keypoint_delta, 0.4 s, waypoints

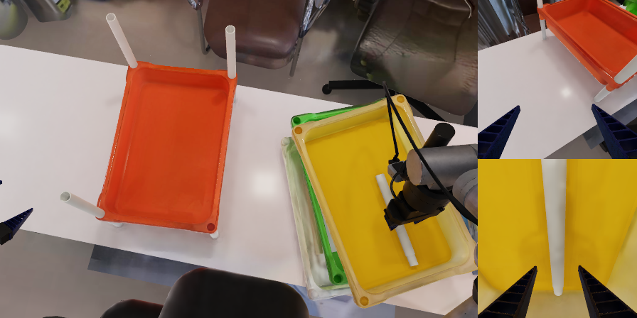R 393 949 133, 4 98 -18, 97 1 26, 61. L -515 889 186, 50 59 63, 79 -1 -62, 103. Camera 1123, 0 95 30, 100 0 0

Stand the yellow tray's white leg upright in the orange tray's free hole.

R498523505508498492499497490
